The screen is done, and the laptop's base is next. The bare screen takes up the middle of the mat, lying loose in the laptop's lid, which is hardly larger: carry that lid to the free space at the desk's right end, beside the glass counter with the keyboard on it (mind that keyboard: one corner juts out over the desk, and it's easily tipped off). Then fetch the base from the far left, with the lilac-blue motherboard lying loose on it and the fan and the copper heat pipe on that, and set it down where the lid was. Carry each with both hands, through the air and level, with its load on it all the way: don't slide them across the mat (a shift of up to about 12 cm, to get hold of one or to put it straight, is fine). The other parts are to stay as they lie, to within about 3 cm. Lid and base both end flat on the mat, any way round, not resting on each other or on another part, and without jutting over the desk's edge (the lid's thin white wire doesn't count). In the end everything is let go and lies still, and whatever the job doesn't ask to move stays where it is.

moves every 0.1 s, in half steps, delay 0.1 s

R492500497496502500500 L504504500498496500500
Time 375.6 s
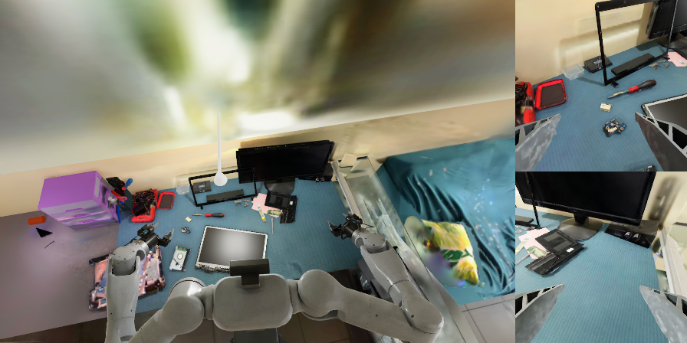C558 R591800373467558575591498542078e611720260 L394800363530558576593500463079e393758238

R481500492494504499500 L508508499494494503500
R458500485488508498500 L524518495486492504500
R439504477480510498500 L531526492483490506500
R426504475480510498490 L541528493481492506489
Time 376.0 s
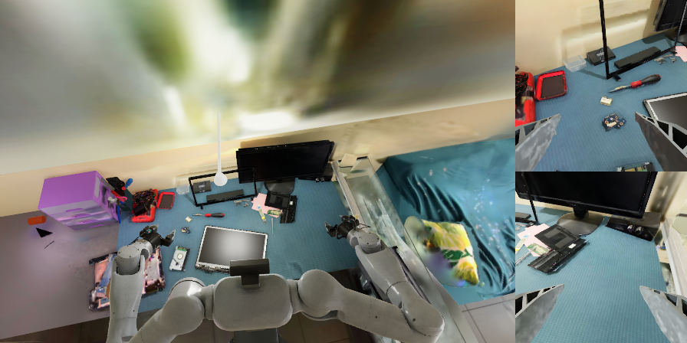C558 R584801370473566570593500536078e611720259 L396804362522565572595501470079e393758239

R428506475480510498490 L543530493476492505489
R433506476480508498494 L542526495480494504494
R433506478482508498485 L544526495481496506486
R429508479482510498486 L545532492476494505486e480502535
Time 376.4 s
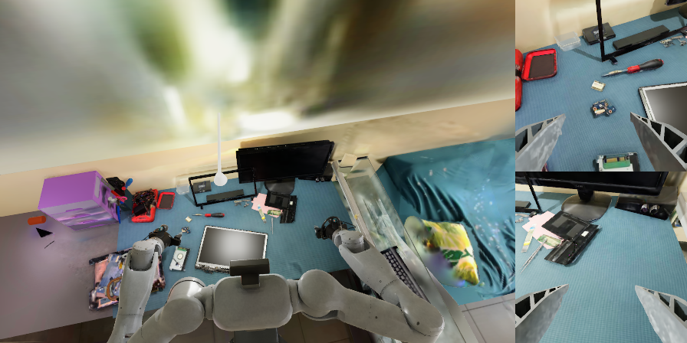C558 R571803365480577561596503527062e612721261 L403811359514578561597501477062e392760243

R429510479482508498493 L546528496478496505493e477498541
R427514479482506498485 L543532493479498507485
R427520477480506498486 L546532494478496505486
R427520477480506500493 L541534491476498505493e450454571
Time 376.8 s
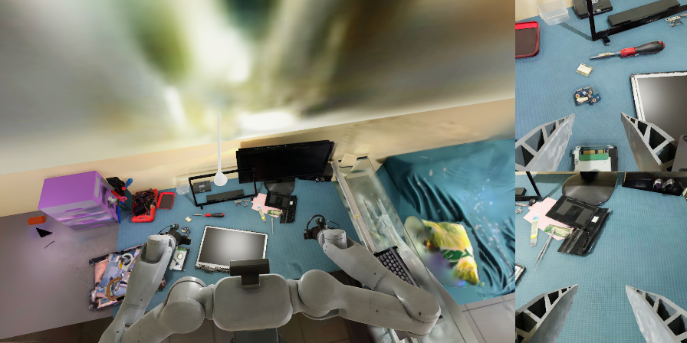C558 R559807360487585551598505517042e614723271 L412818358509587548598499482042e387758252

R429520479480506498485 L535530492476498505485e459462576
R427522479482506498486 L531528492475498507486
R425524479482506498492 L530524496477498507493
R427526477480506498488 L529520503478500505489e489494574
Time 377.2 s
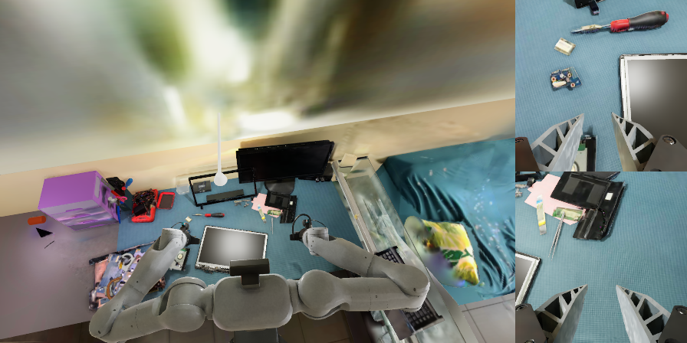C558 R546812355492592538600505508028e613727289 L420825355505595531599500485029e381754266

R429528479480506498489 L524518501478500505489e493490573
R431530478482508498495 L518516502478498505494
R429530477480508498493 L519512504478498505493
R428530475480506498494 L519510506478500503494
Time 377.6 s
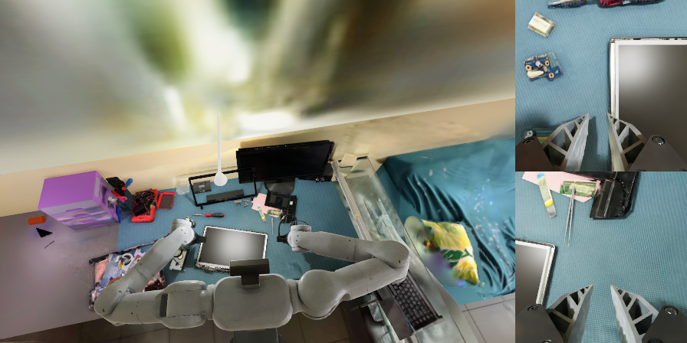C558 R533818350496597524600505499015e607732310 L424829353502599513599500487015e380754280

R431528478482506498500 L517510506480500502500
R433530476479508497500 L509506505486500504500
R439530479482508498500 L508504503492502501500e502488534
R445526483486504500500 L506504503494502501500e499484526
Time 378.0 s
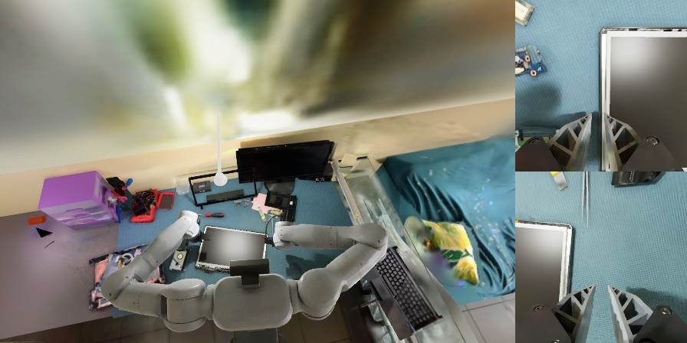C558 R520823346498599511600503492012e597737325 L427831353501600502599499486013e382754289

R462518487488504498500e459504541 L500502502
R470516490492504499500e466498534
R477516497496502499500
R483516494494502499500 L502500500e496480513
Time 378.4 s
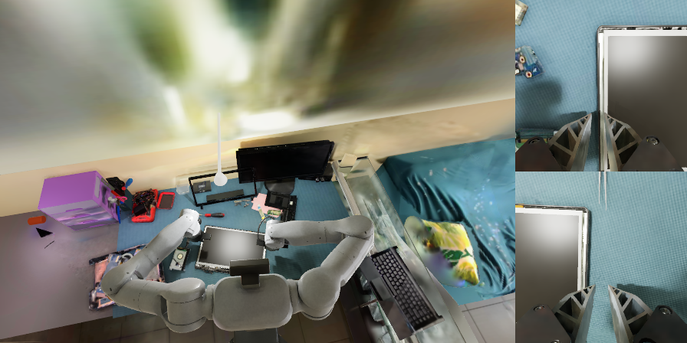C558 R514827344499600504599501488012e590739332 L427831353500600500599500486013e381751292

R485514494 Le494476515
R487512496496502500500 L494498503
R489510495e486494514
R492508497498502500500e486492514
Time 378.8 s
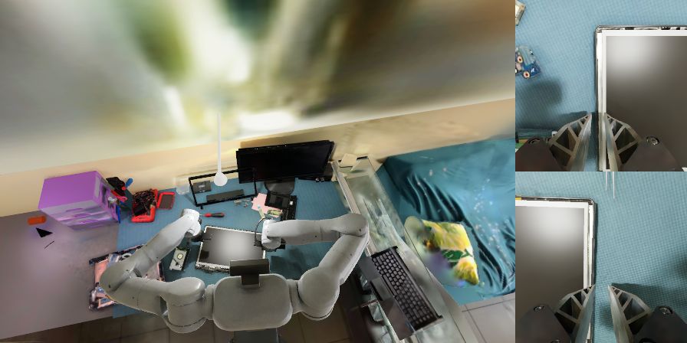C558 R512830342499600501599501487012e587740335 L428832353500600500599500486013e381749294

R496506500 Le497484510
R496508500 Le497482510
R498510498498500498500 L494498503
R498508498
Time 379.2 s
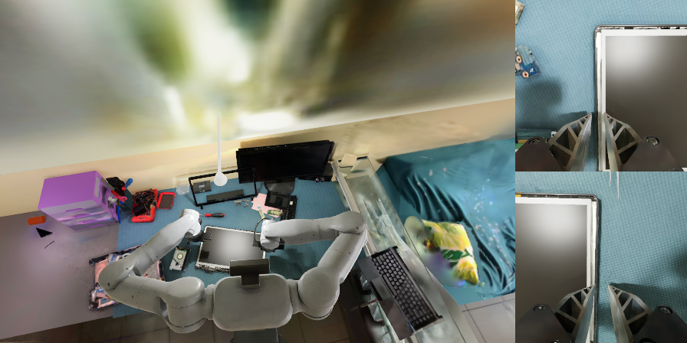C558 R511831343500600501599500487012e585739336 L428832353501600500599500486013e380747294

R500506496
R501504496
hold
hold
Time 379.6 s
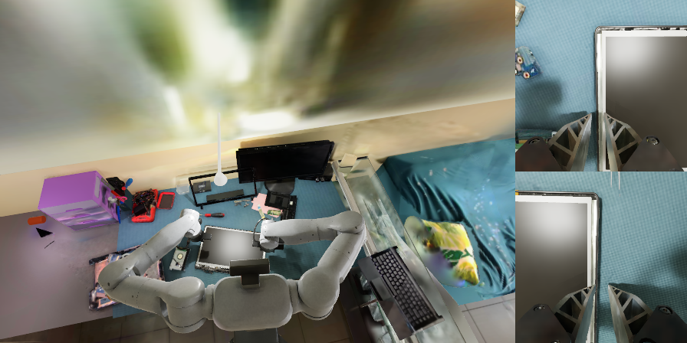C558 R511831342500600500599500487012e584740336 L428832353500600501599500486013e380747294

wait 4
R498502498 L498504500
R498506496 L494506501
R497506494500502500500 L494508499
R497506494 L494510499498502500500
R497506494500502502500 L494510499
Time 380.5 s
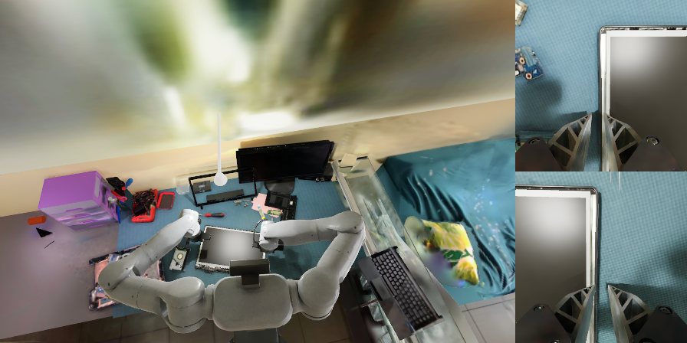C558 R511833341500600500599499486012e584741336 L426833354500600500599500486013e380747295

R498504496 L498506500e499486510
R500506498 L502506500e499484510
R500508500 L494506503
R500508500 L498510500
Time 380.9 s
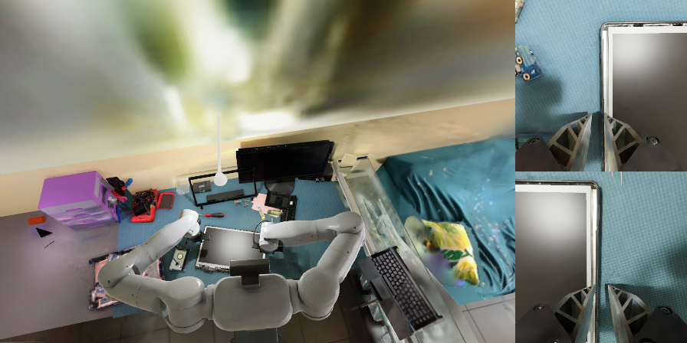C558 R510834341500600500599500486012e584741336 L426834354500600500599500485013e380745295

R500506500e493494507 L500508498
R498504500e493494507 L502506498
R499502504 L502506500
R499504504 L504506498e499488512
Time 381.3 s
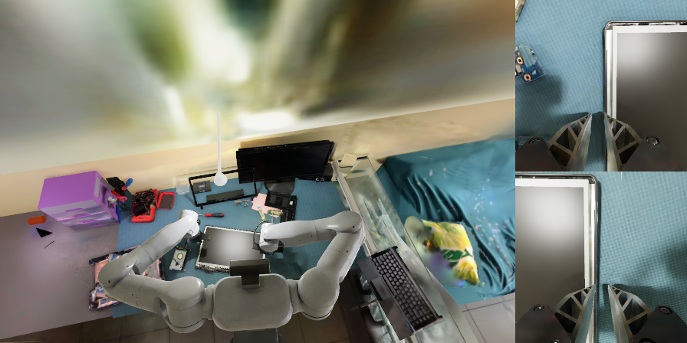C558 R510835340500600500599500486012e583741337 L425835354500600500599500486013e380745296

R500504502 L504508498e499486512
R500506500 L498504502
R498506500 L500504502
R498506500 L502504500
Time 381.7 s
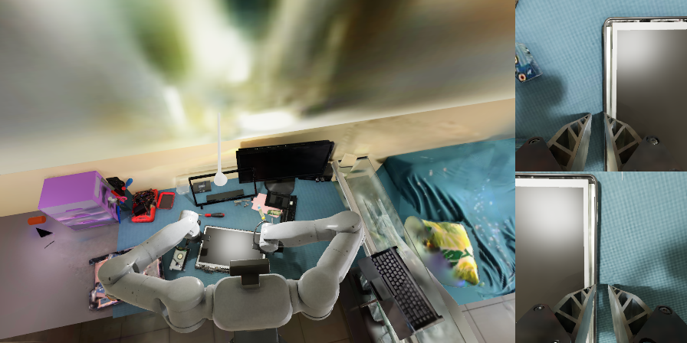C558 R510836340500600500599500486012e583741337 L425837354500600500599500486013e380744297

R498506502 L502506500
R500500500 L500500500
R500500500 L500500500
L500498500
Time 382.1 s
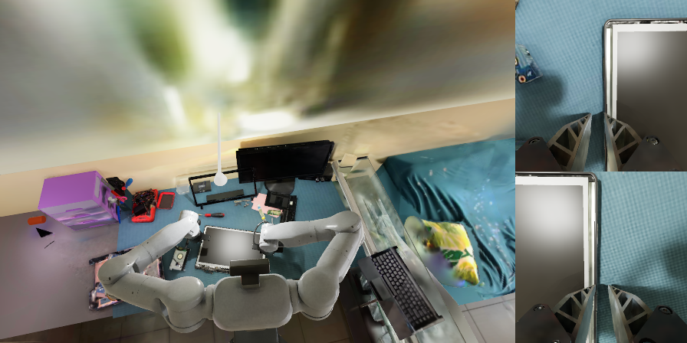C558 R510837340500600500599500486012e583742337 L425837354500600500599500485013e380744297

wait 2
R500496502
R500492504 L502498498
R497494504 L506498497
R492494503 L510498499
R492496503 L512500499
R494498503 L510502499e501490510
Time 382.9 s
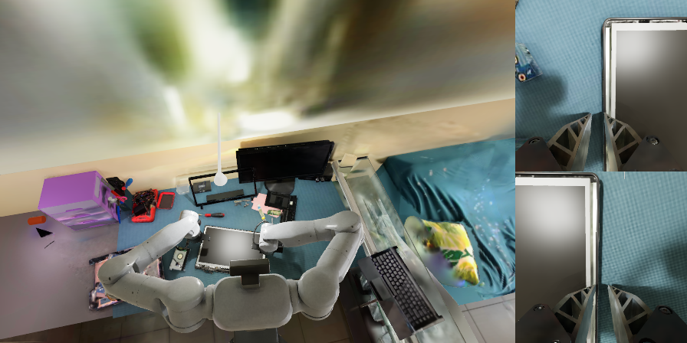C558 R510836341500600500599500486012e583741337 L426836354500600500599500486013e380744297

R494500503 L508504497e501486512
R496504502 L504504501
R496506502 L504506501
R496504502 L504504500
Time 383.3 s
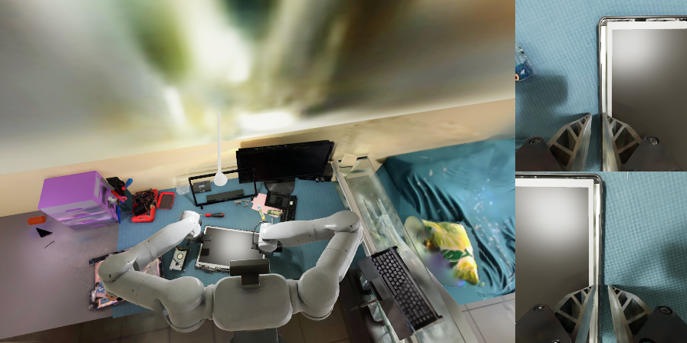C558 R509837341500600500599500485012e582742338 L427837354500600500599500486012e380742299

R496500500 L504502498
L504502498
L506502497
L506502497
L504502498
L504502498
L504502498
L504502498
L506502497
R496500500500502500489 L506502497500502500488
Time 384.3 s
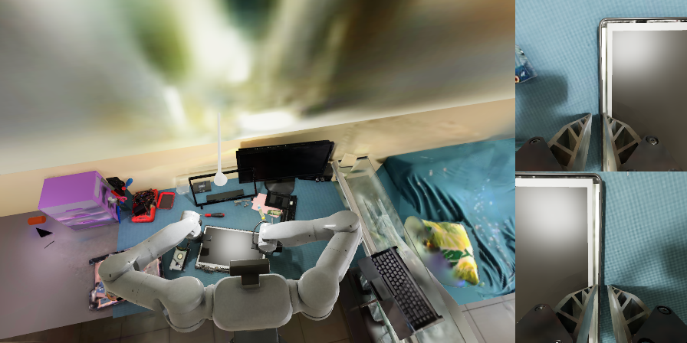C558 R509837341500600500599500485011e582742338 L427837354500600500599500486012e381742299

R494502501500502500489 L508502497500502500488
L504502498
L504502498
R500498500 L504498498
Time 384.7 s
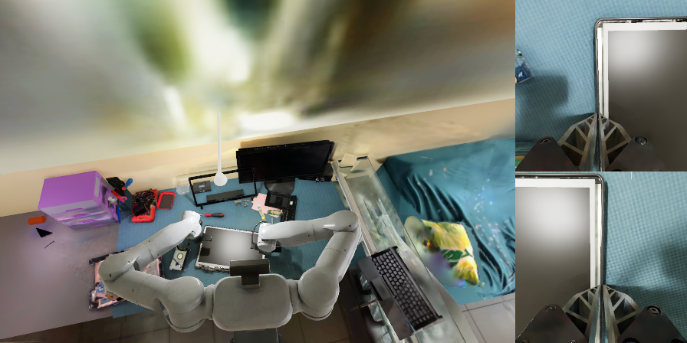C558 R508837341500600500599500485002e581742338 L427837354500600500599500485002e381742299

R500494500 L504494498
R502486500 L506484497e497480506
R500480502 L504476500e497476504
R501484506 L502482504
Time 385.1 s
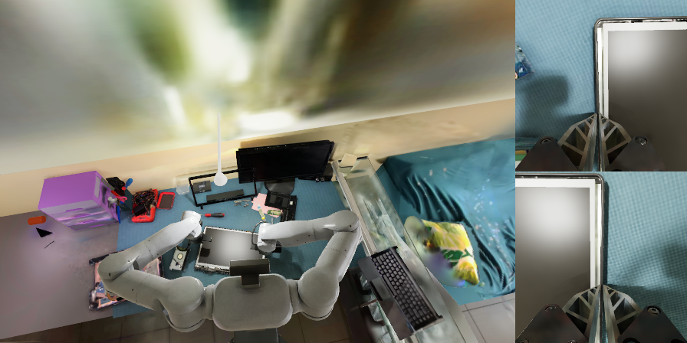C558 R508835340500600499599500485002e581742338 L427835353499600500599501485002e380741299

R501492506 L504492501
R502496504 L506496499
R500496504 L504496501
R501496506 L504498501
R501496506 L504498500
R500498504 L504498500
R500498504 L504498501
R500498504 L504498501
R500498504 L504498500
R500498504 L504498500
R500498504 L504498501
R500498504 L504498501
R500498504 L504498500
L504498500
L504498500
L504498500
L504498500
L504498500
L504498501
R502490502 L506490497
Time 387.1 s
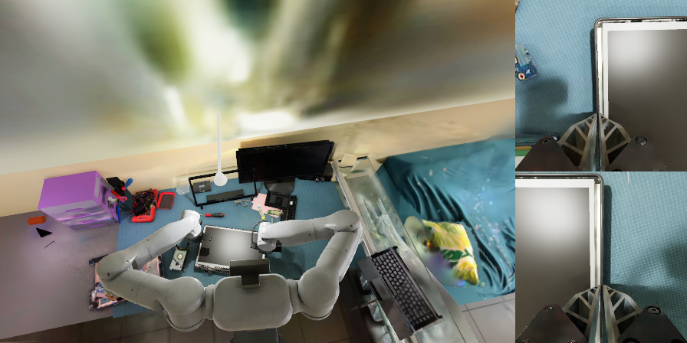C558 R508834341500600500599500485002e582740338 L427834353499600500599501485002e380739299

R506482501500498500499 L507480495500498498499
R523478505500486500499 L523478473500488498499
R537480509500478500499 L537480453500478500499
R531488504500486500499 L530488462500486498499
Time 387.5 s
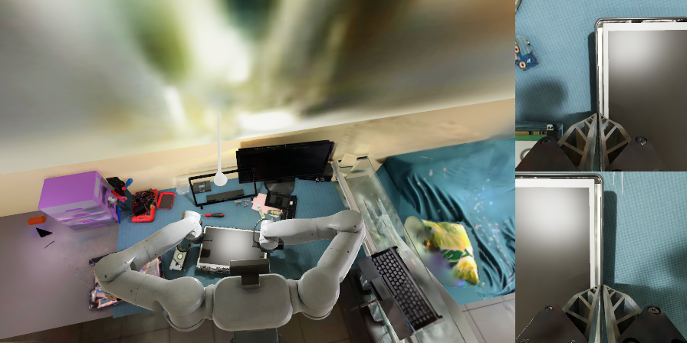C558 R513831343501600500600499493002e586738336 L431831348499600500600501494002e379738298

R535496504500486502499 L538494465500490498499
R547498508500480502499 L551498457500484500499
R557500507500482500499 L562500450498482498499
R541500503500488500499 L546500464498488498499
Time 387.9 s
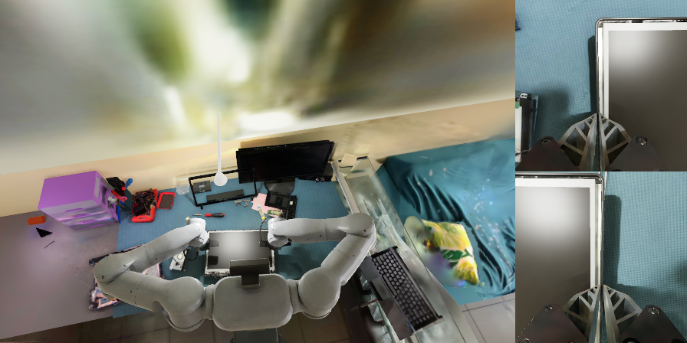C558 R522830345500600501600500505002e592734331 L439830341499600501600501506002e380739298

R545500503498490500499 L551500474498492498499
R555500507498488500499 L564502476500490500499
R565502508498490500499 L573502475500492498499
R547502502 L554500481500496498499
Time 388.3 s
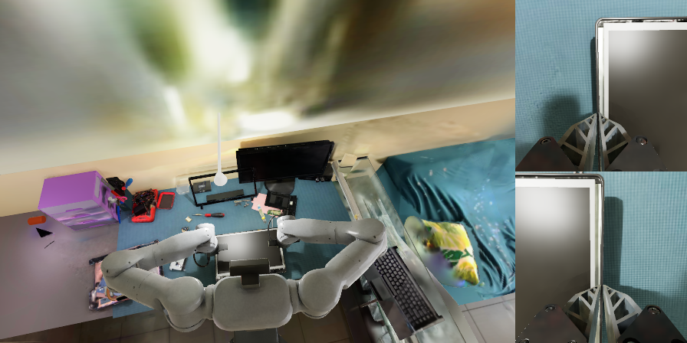C558 R532830347500600501599500514002e599731324 L451830336499600501599500514002e383743303

R551502502498498500499 L555500491500498498499
R561502507498496500499 L566500498498496500499
R573502507498498500499 L579500500
R545500503 L549500502e532502546
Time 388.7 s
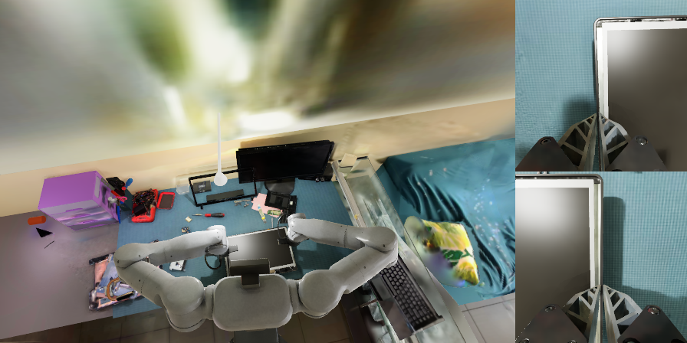C558 R544830349500600500598500517002e605730315 L463830335499600500598501517002e389748312

R544502501 L547500506e534494546
R557502503 L558500515
R571502503 L573498517
R571502503 L574498515
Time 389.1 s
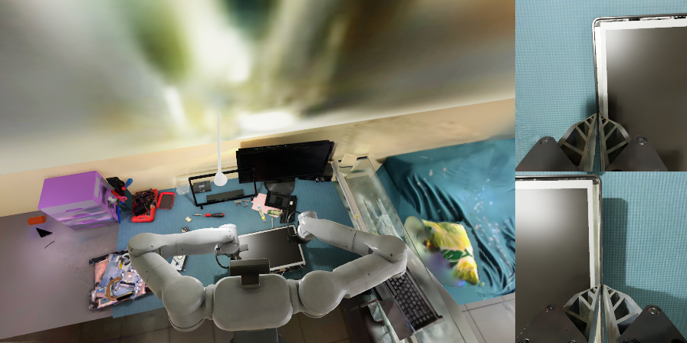C558 R555829351500600501598500517002e609729307 L474830336500600499599501517002e399749322

R573502505 L575498517e566496558
R573502505 L574500515e569486556
R571502505 L573498519
R571502505 L573498519
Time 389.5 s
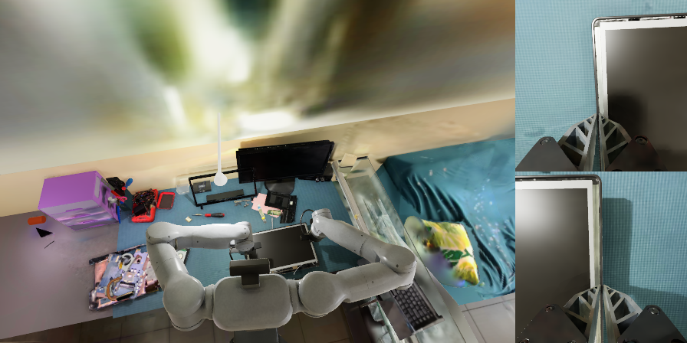C558 R570830354500600500598500517002e612728299 L489830338500600499599500517002e412750332

R571502505 L573498517
R571502505 L575500517e573488535
R571502505 L574500515e575482533
R569502508 L571498519
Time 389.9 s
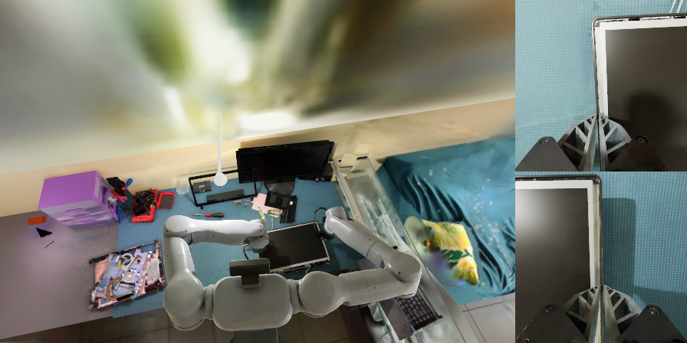C558 R585830356500600500599500517002e613727293 L504830341500600499599500517002e426750338

R569504506 L573500517
R571506505 L574502515
R571508505 L574504515
R563512506 L568510514
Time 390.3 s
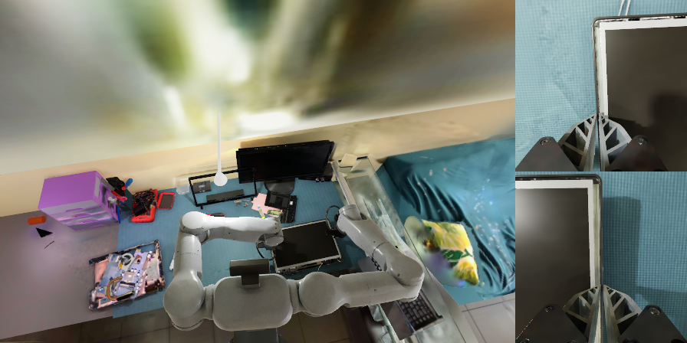C558 R599831358500600501599500517002e614727292 L518831344500600499599500516002e440750341

R551512508 L556512513
R541514505 L543512509
R530514500 L533510506
R522516497 L527512505
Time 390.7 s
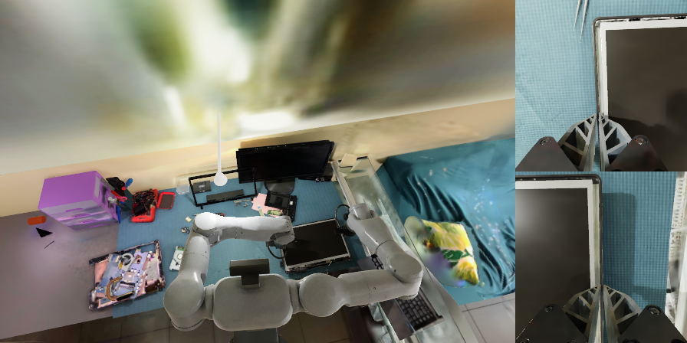C558 R609832360500600501599500516002e613727293 L527833346500600500599500517002e450752340

R518518496 L521512503
R514518496 L516512502
R509514495 L514510502
R507512495 L510508503
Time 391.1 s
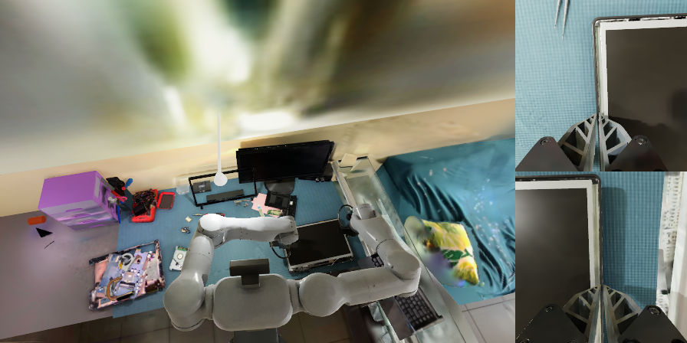C558 R612835361500600501599500516002e613727295 L531835346500600499599500517002e454753339

R505512495 L508508503
R503510494 L508506503
R503512494 L506506501
R501514494 L504508501
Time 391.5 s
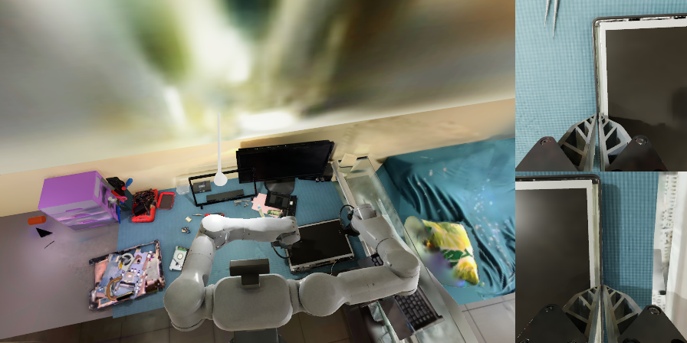C558 R613836361500600501599500516002e613727296 L532837346500600500599500517002e456753339

R499514492 L504508501
R499510492 L502506502
R497506492
R497506492
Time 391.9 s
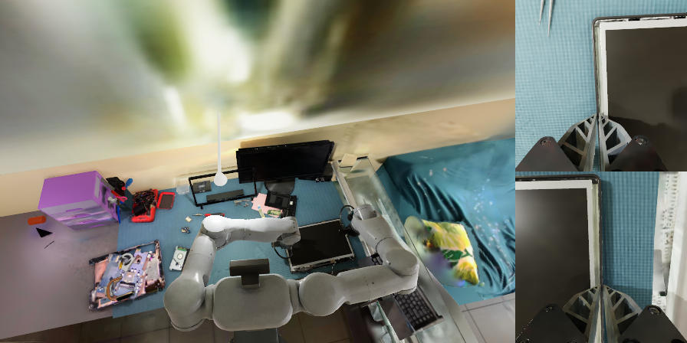C558 R614837361500600501599500516002e612727297 L533837346500600499599500517002e457754339

R497506492
R497506492
R497506492
R497506492
R497504492
R497504492
R497504492
R497504492
R497504492
R497504494
R495504495
R499504494500498500514 L498500500502498500514
R501502496500498500508 L494500501502498500508
R501502496 L494500501
R498500496 L498498502
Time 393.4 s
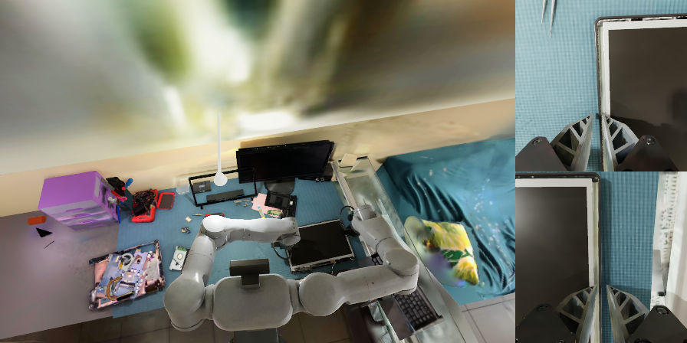C558 R614837361500600501598499517008e613727296 L532838346500600500599500517008e456754339

R500486498 L498480502
R500472498 L498462502
R484464500500500502500 L484448502500496500500
R468460498 L470442502500494500500
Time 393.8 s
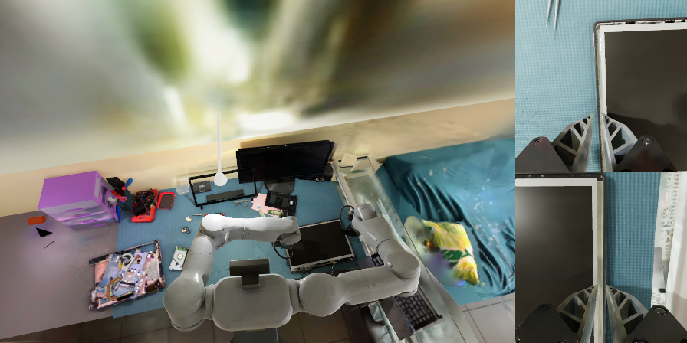C558 R612833359499600499598501518008e613727294 L532831345500600500598500518008e454752340

R449472494500500504500 L454456500500490502500
R437482492501498506500 L441470497500486502500
R435482498502498504500 L435480496500484502500
R461480513 L460488499500490502500
